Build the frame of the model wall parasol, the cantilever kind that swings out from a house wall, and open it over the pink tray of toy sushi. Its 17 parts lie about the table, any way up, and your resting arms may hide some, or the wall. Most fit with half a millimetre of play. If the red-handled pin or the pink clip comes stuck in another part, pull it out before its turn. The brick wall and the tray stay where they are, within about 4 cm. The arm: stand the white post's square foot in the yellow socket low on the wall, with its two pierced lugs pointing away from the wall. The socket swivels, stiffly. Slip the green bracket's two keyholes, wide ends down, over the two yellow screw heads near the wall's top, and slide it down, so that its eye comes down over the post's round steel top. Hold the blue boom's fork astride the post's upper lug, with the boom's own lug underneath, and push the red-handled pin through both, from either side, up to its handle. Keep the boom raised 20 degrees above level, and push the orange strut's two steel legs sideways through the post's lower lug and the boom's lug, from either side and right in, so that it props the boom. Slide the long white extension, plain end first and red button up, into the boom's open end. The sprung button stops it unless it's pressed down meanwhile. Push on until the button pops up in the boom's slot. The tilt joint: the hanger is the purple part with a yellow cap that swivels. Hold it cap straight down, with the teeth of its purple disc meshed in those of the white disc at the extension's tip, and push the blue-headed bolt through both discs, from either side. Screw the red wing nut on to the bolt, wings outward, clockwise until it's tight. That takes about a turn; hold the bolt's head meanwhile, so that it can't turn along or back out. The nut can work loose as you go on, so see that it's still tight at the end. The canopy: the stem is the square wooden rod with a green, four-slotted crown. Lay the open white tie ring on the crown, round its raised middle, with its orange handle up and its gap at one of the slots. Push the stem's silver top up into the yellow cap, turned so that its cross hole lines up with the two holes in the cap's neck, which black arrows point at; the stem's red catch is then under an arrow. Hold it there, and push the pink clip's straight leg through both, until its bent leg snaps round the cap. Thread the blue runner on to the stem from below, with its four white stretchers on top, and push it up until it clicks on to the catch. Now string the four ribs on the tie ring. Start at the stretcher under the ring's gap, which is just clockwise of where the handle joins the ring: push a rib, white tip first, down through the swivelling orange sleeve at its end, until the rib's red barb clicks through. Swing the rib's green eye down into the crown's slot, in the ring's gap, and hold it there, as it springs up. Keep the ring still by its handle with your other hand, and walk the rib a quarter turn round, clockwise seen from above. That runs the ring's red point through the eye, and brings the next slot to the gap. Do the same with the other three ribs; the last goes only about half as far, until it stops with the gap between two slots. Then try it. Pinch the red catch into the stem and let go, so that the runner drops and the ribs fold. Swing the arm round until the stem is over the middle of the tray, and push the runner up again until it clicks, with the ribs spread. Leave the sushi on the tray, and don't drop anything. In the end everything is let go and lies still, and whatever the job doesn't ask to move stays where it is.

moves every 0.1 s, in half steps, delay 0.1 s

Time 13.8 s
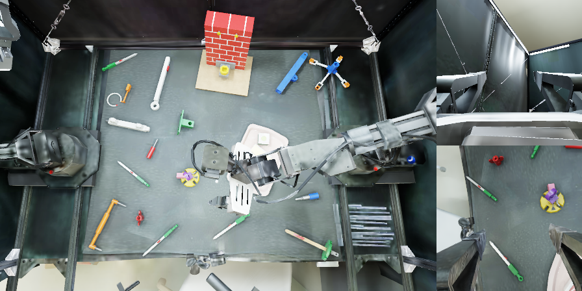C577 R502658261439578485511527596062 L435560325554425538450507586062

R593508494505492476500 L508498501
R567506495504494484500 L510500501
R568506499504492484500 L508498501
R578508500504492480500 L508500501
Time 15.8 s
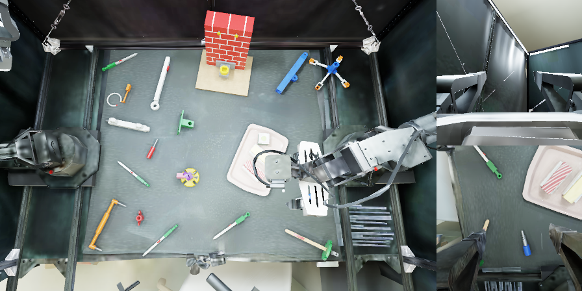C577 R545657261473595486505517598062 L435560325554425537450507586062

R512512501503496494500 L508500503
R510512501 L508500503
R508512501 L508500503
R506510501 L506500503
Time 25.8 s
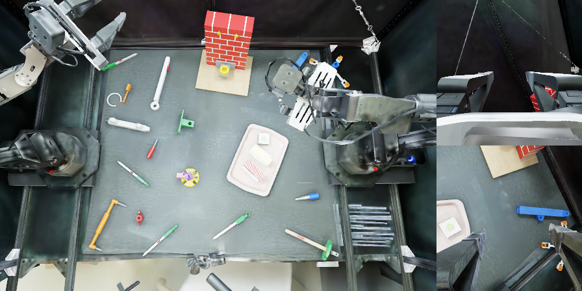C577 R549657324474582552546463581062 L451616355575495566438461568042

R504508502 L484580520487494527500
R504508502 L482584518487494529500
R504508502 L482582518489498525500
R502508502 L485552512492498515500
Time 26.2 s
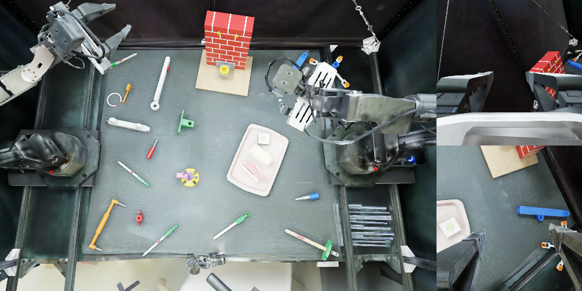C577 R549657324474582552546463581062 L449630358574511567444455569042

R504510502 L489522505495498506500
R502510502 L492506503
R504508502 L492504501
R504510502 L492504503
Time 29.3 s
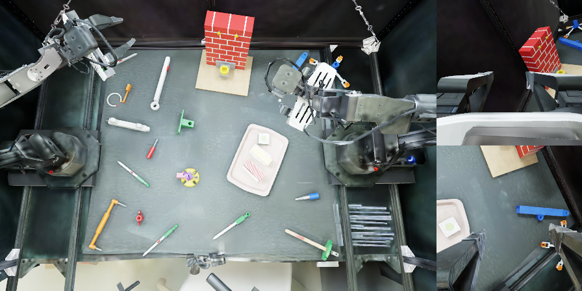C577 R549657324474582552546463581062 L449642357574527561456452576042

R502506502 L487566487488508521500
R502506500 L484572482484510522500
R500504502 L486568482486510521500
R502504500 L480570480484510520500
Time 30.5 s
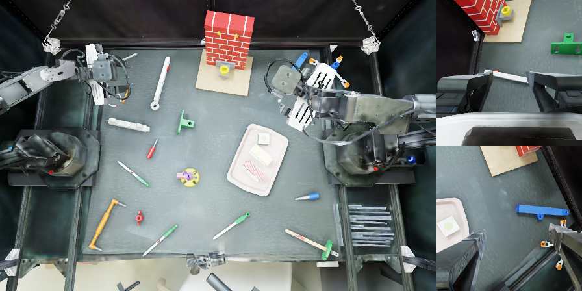C577 R549658324475582552546462581062 L441677344565569530493465593042

L468558460478510516500
L465560454476512518500
L468552456478512514500
L467550452478512514500
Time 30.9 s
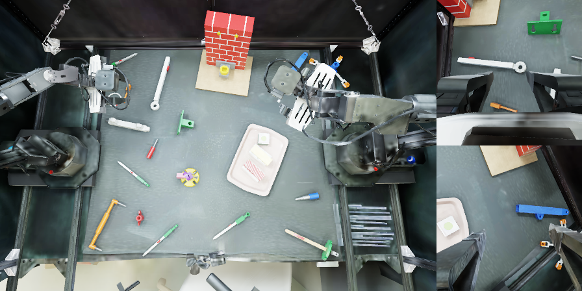C577 R549658324476582552546462581062 L436687337559579516505477597042

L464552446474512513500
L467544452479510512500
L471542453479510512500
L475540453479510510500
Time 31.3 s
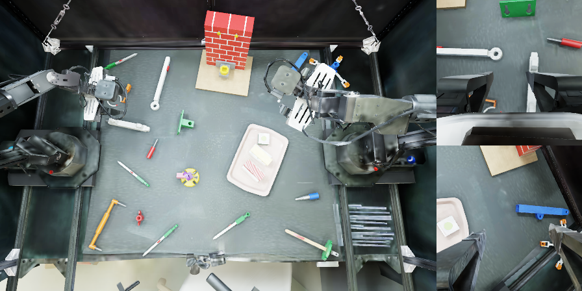C577 R549658324476582552546462581062 L431694329553585502514489598042

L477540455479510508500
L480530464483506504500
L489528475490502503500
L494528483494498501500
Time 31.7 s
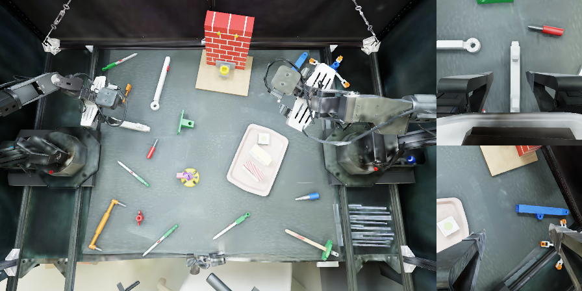C577 R549658324476582552546462581062 L428700323549587490520499598042

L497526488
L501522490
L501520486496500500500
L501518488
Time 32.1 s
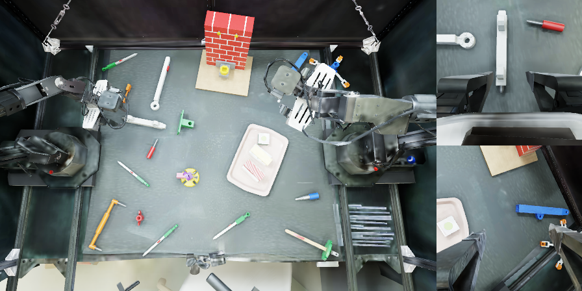C577 R549658324476582552546462581062 L427704323548587490519500598042

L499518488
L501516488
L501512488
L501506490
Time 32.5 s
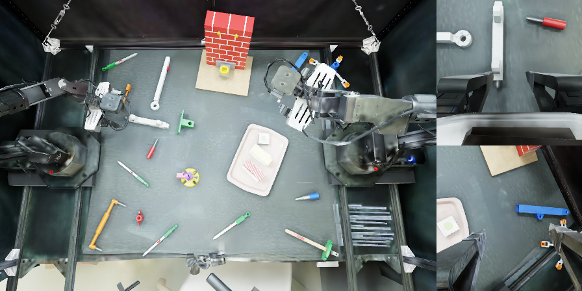C577 R549658324476582552546462581062 L428707323548587490519501598042

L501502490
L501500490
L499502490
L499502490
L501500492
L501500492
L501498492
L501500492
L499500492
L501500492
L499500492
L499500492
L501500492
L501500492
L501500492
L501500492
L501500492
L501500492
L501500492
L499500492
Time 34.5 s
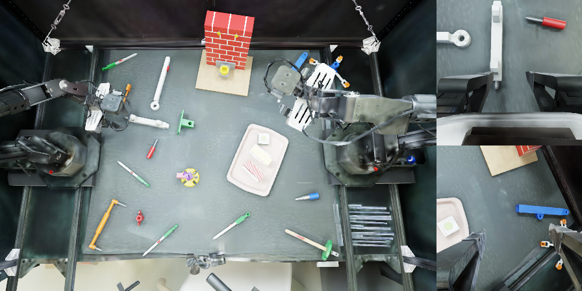C577 R549658324476582552546462581062 L428707322548587489519501598042

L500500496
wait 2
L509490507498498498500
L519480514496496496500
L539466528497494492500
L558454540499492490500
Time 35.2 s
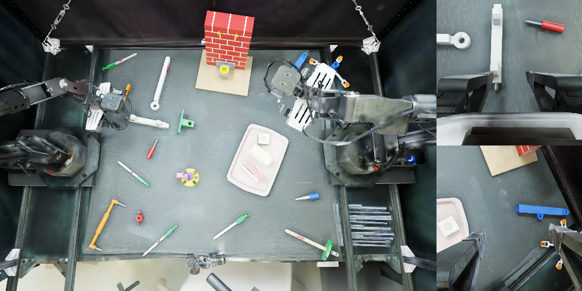C577 R549658324476582552546462581062 L430705323550586489518503598042

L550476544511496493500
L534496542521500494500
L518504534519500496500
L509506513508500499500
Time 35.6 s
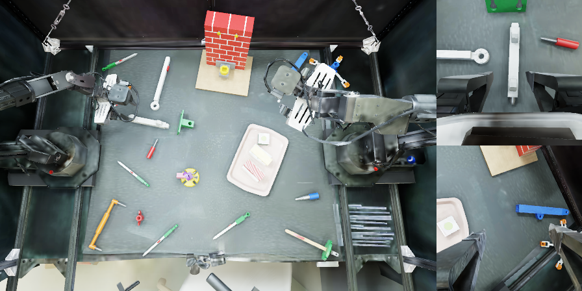C577 R549658324476582552546462581062 L436703330553585495517495598042

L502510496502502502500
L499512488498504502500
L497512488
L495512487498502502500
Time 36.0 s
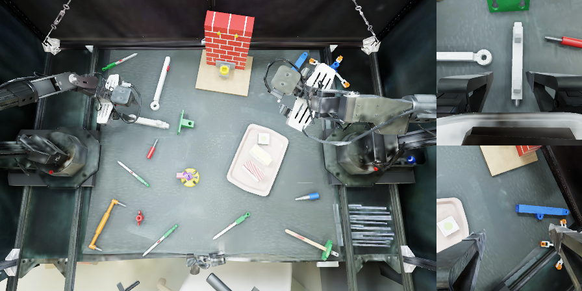C577 R549658324476582552546462581061 L436705328552585494518495598042

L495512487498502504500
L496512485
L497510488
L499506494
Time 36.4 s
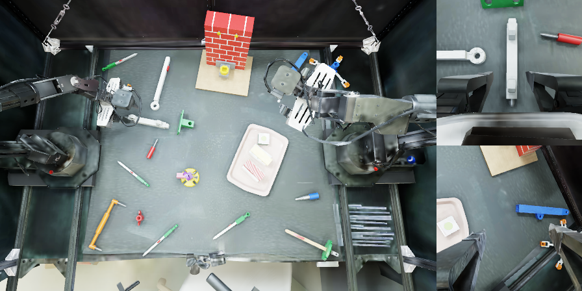C577 R549658324476582552546462581061 L436707327550586493520497598042

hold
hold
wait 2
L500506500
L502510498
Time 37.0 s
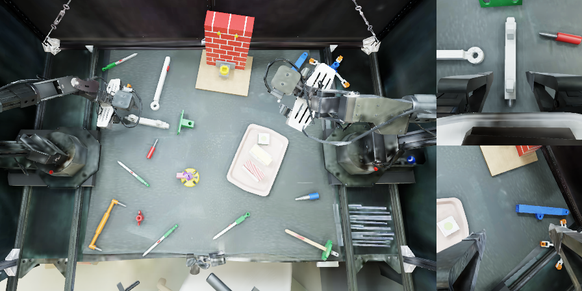C577 R549658324476582552546462581061 L436707326550586493519497598042

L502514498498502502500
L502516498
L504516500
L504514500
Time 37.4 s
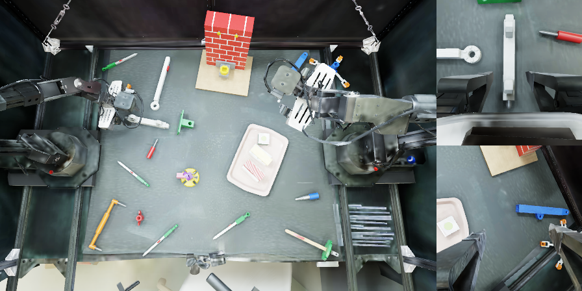C577 R549658324476582552546462581061 L436710326550586492520498598042

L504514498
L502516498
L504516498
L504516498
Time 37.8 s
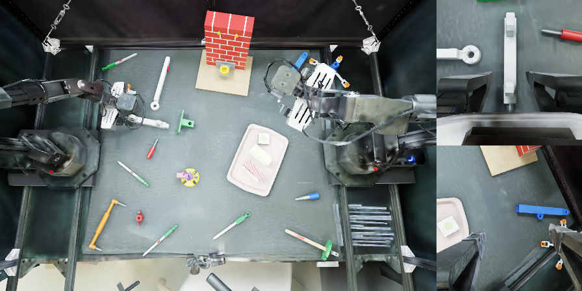C577 R549658324476582552546462581061 L437713326550586492520498598042

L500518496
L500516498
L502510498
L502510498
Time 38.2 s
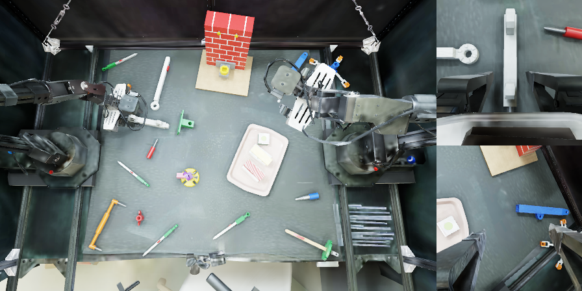C577 R549658324476582552546462581061 L437715326550586492520498598042

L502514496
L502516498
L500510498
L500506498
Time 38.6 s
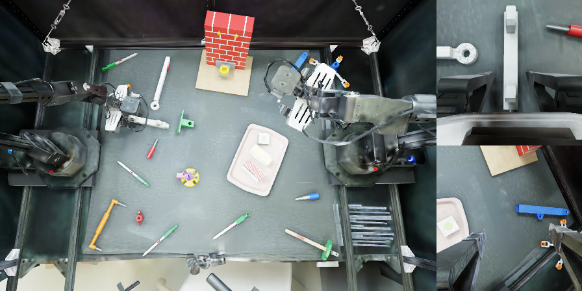C577 R549658324476582552546462581061 L438718326550586492520498598042

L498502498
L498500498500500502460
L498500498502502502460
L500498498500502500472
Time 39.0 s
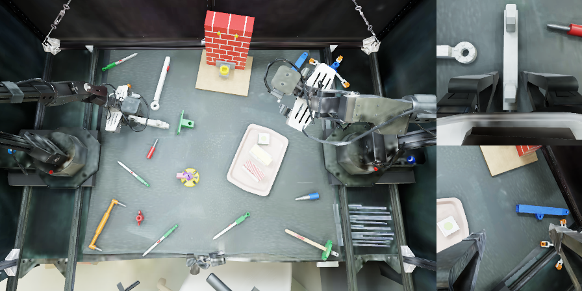C577 R549658324476582552546462581061 L438718326549587492519498598017

L500498500502502500483
L500498500500500500483
L500498498500502500483
hold
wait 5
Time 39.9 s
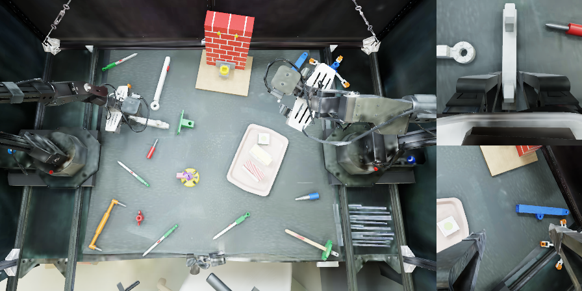C577 R549658324476582552546462581061 L437718326549587491520499598018

hold
hold
R493508523501504506500 L502484504
R487522549505508513500 L502468500498498498490
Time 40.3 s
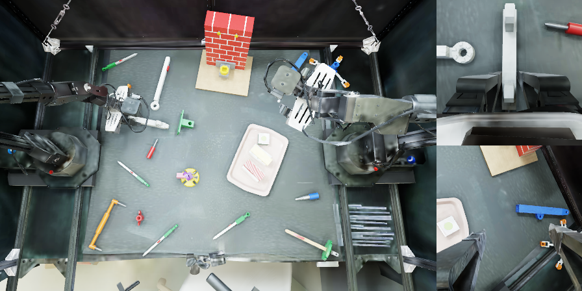C577 R549658324475582552546463581061 L437718326549587491520499598018

R486532571508510517495 L502446504500500498490
R490538577508512517495 L501434508
R490536573508510515500 L501432510504504498490
R496538572506508515500 L495444524510510501490
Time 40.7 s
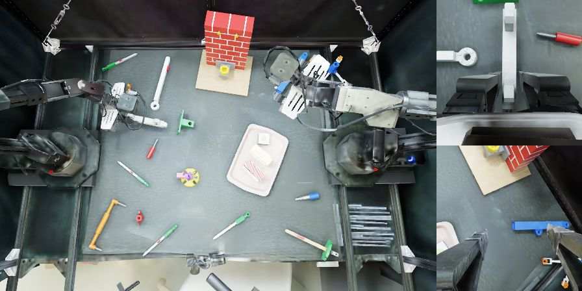C577 R546663337469576557555465576057 L437708325549587490521500598018

R502542573506508517500 L490454535515514506490
R508544577506508517500 L487458543519516506490
R507532551503506510500 L493470531514510503490
R513534548501504512495 L496478534513512505490
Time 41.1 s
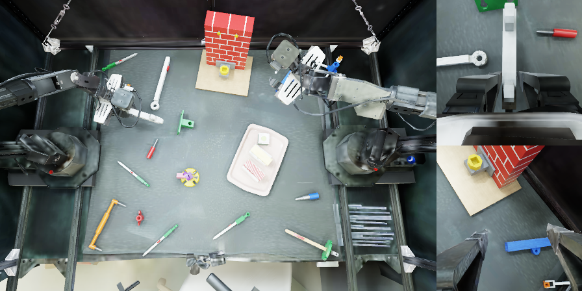C577 R547669349465570562562468572057 L435702328545589492531493595018

R515542550500504516495 L502484536515516508490
R524546561500506518500 L502486538517518510490
R530552560500504520500 L506488541517522512490
R530556554497502524500 L512488541518526516490
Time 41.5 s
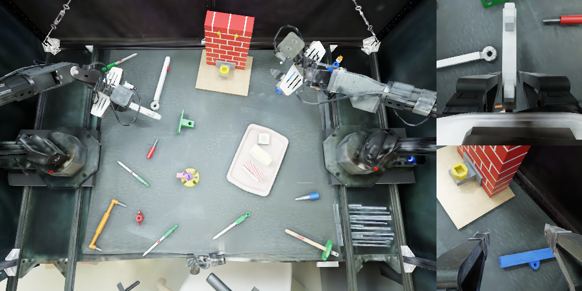C577 R549676358458566563566474571053 L435699334539592496541487590018

R524544537496502518500 L515488534515522512490
R519544528494498521500 L516490534515524512490
R514550522491494527500 L520490542516526516490
R508550521486492535500 L527488549522530518490
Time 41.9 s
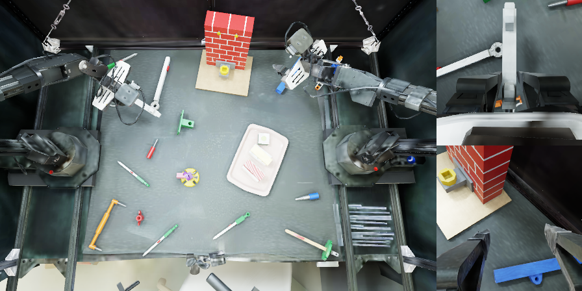C577 R552683365448561560568486572053 L437698339529596499556484581018

R497544514482488536500 L531486552524532519490
R472534501480482536500 L535486552524532519490
R456528495480478534500 L538484554524530519490
R437520491480474532500 L542482555526530519490
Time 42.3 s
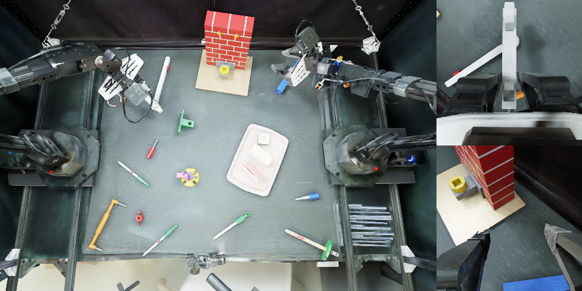C577 R549690366431554548562509578053 L441697347517598507573483566018

R420510494480472532500 L547480553526528517490
R444504498488482521500 L534486538519520510490
R452502497490484517500 L538484536519520510490
R449506492488482519500 L547480545525522513490
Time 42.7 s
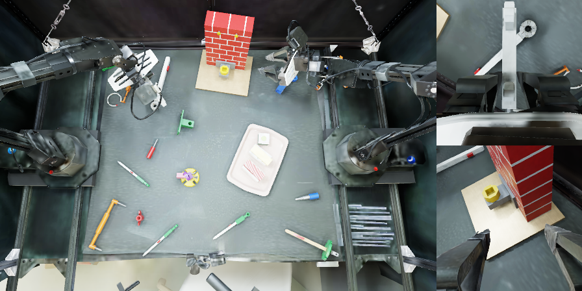C577 R538692365419548533549524584053 L447695353509598517584483552018

R451508491486482519500 L561476549529526515490
R455504489486484517500 L567474547531528515490
R473500491493490511500 L572472546533528514490
R487496495497494506500 L576468546533528512490
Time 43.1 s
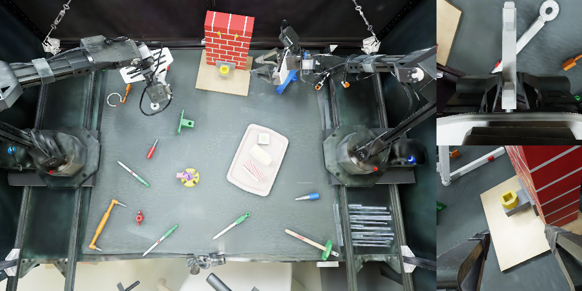C577 R531694364412542522538535586053 L457692361503595532593485535018

R494494499 L580466543533528512490
R496494500 L584464539535526512490
R498494502 L560470526524518505490
R496494500 L560468522524516505490
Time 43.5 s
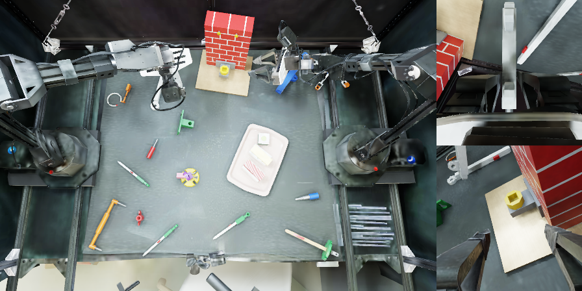C577 R531694363412542520537535586053 L470689366502588547598489518018

R498492502 L568464525528518505490
R498494500 L560468519524516503490
R498494502 L567466513526518503490
R498494500 L573462516530518503490
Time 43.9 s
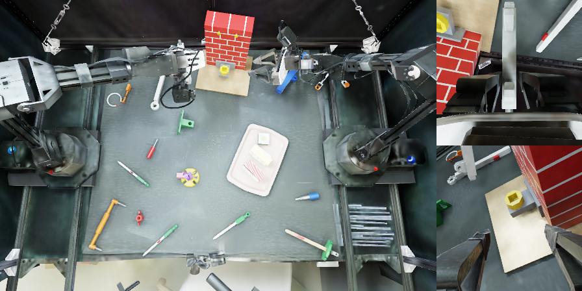C577 R531694363412542520537535586053 L479686368503582558599491507018

R498492502 L565464513526516501490
R498494502 L568462507526516501490
R498494500 L576456508530516499490
R498494502 L568456505526514499490
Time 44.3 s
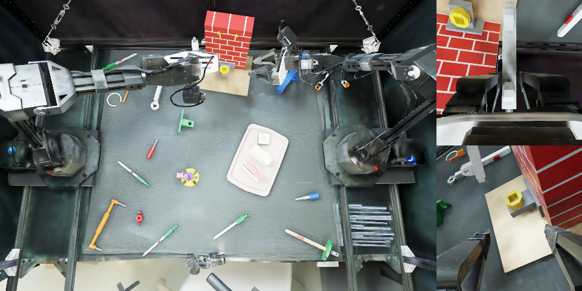C577 R531694363412542520537535586053 L490682369507572569600495496018

R498494502 L571456497526516499490
R498494500 L575452498528516497490
R498494500 L569454497528516497490
R498494502 L561460494526514497490
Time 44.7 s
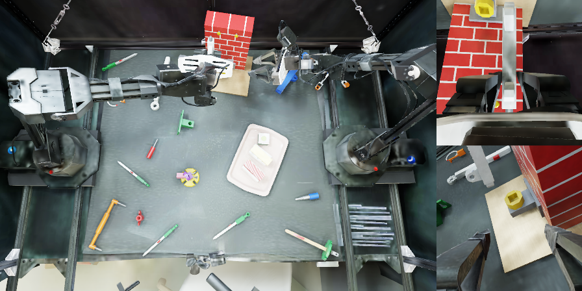C577 R531694363412542520537535586053 L502678368512562578599498486018

R498492502 L555462496523512496490
R498494502 L547462497521510494490
R498494500 L538464498517508494490
R498492502 L524476503511504495490
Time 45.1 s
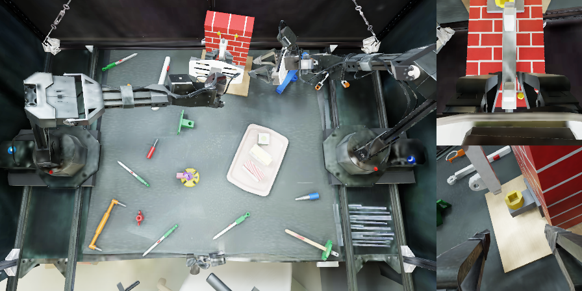C577 R531694363412542520537535586053 L509676366517553583598500480018

R498492502 L511484511507500495490
R498494500 L504490515505500494490
R498494500 L504490515505500494490
R498494502 L500490518504498496490
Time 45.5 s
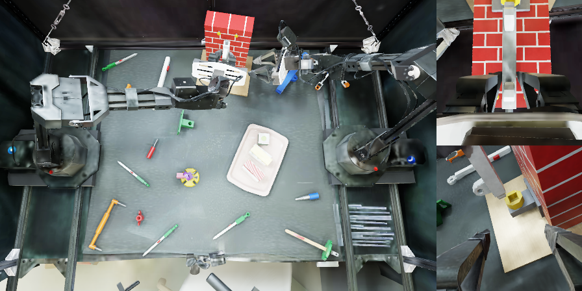C577 R531694363412542520537535586053 L511678367518552584598500479018

R498494500 L496494520504498496490
R498492502 L498490518504498496490
R498494502 L496486516
R498494502 L494486515
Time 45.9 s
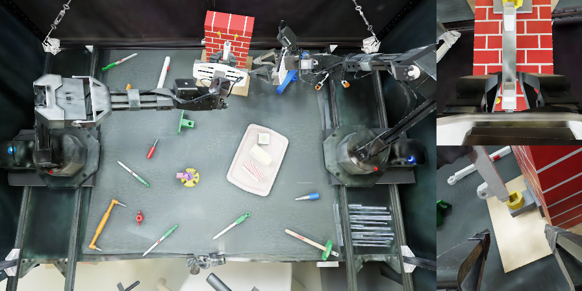C577 R531694363412542520537536586053 L511679367518551584598500480018

R498494500 L494482515
R498494500 L496482516
R498496500 L496482516
L496482516
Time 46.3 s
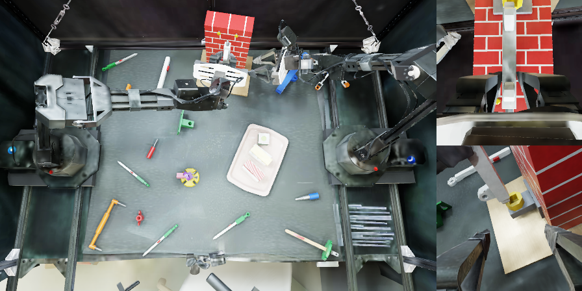C577 R530694363411541521537536586053 L511680367518551584598500480018

L496480516
L494480515
L496480516
L497480514
L496478516
L496480516
L494480515
L496480516
L496480516
L496480516
L496480516
L494480515
L497480512
L499484508
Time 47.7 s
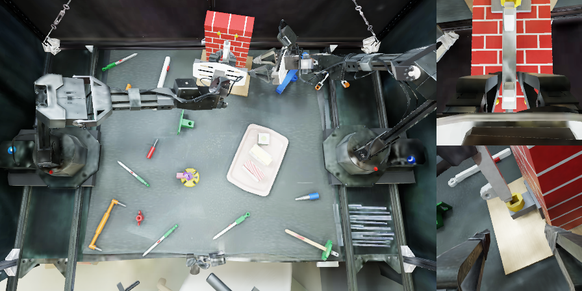C577 R530694363411541521537536586053 L510679368517551585598500480018

L502482504
L500484504
L500484504
L502484504
L500486504
L501486508503498494490
L499490514505494494490
L499490512505494494490
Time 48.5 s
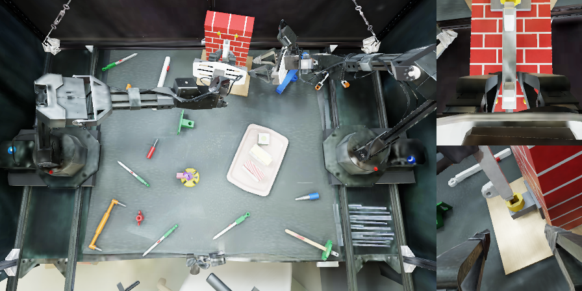C577 R530694363411541521537536586053 L510679369517550585598499481018

L501490508
L502494504500500498490
L500500502
L498504500498500500490
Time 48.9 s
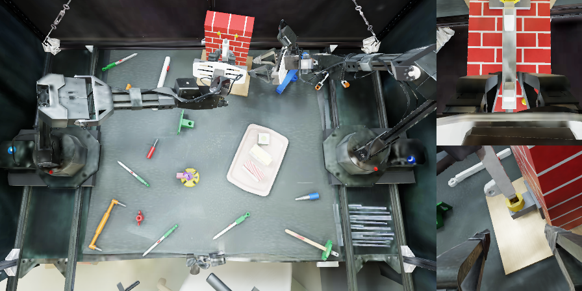C577 R530694363411541521537536586053 L510679369516549586598498483018

L496502502
L498500502
L498500504
L498500504
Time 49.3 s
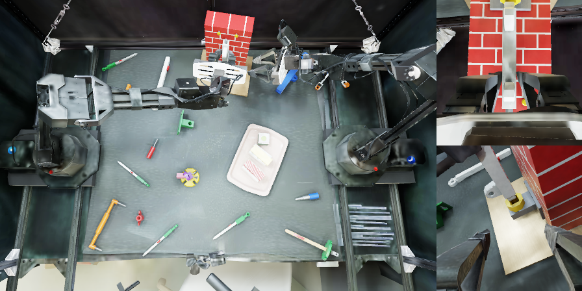C577 R530694363411541521537536586053 L510680369516550585598498483018

L498498504
L498498504
hold
L498500504
L498498504
L498498504
hold
L498498504
L498498504
L498498504
L498498504
L498498504
L496500504
L498498504
L498498504
L498498504
L498498504
L498498504
L498498504
hold
L498498504
L500504504500504502490
L502508504502508504490
L502512504501508506490
L500504504502506504490
L498500504
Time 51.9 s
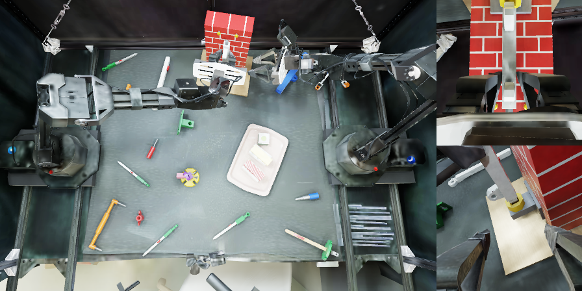C577 R530694363411541521537536586053 L511681369518550585598500479018

hold
L498498504
L498502502
L498502502
L498502502
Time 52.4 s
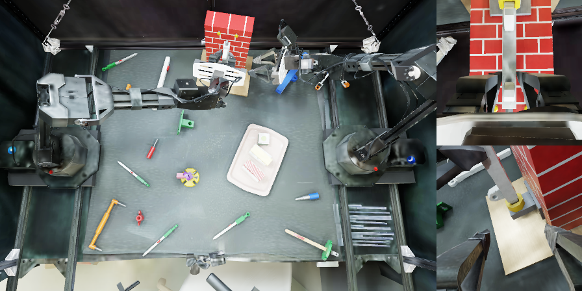C577 R530694363411541521537536586053 L510682369518550585598501478018

L498506504
L498512502
L498516502
L498518502
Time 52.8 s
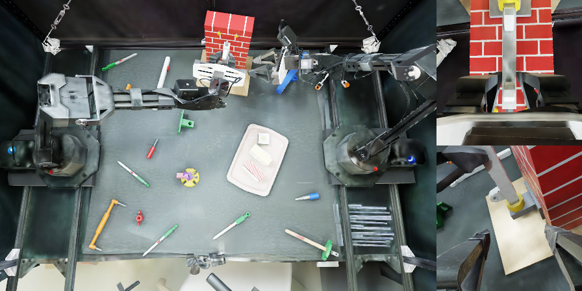C577 R530694363411541521537536586053 L510683369518549585598501478018

L500500500
L500500500
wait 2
L500506500
L502510498500502502490
L502514500
L500520498
L498526500
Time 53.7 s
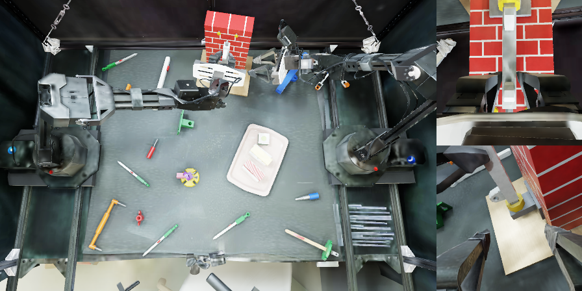C577 R530694363411541521537536586053 L511683369519549585598501478018

L498530498
L496536498
L500500500500500500490
L500500500
